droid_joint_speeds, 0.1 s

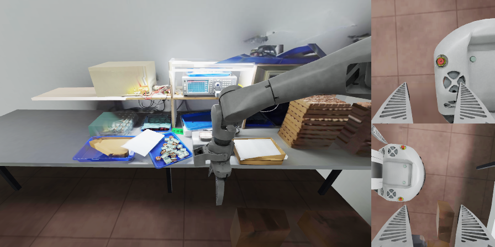R joints 61 -29 -123 -110 59 -56 37, 451 -93 139, 0 0 -100, 100 9 0, 119. L joints 99 5 -1 -118 0 63 -1, 88 273 -229, 10 5 -99, -7 -100 -6, 119. Base. Camera 47 25 675, 87 0 -50, 0 -100 0

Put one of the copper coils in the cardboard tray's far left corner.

[0.00, 0.00, 0.00, 0.00, 0.00, 0.00, 0.00, 0.01, 0.00, 0.00, 0.00, 0.00, 0.00, 0.00, 0.00, 0.01, 0.046, 0.016, 0.00]
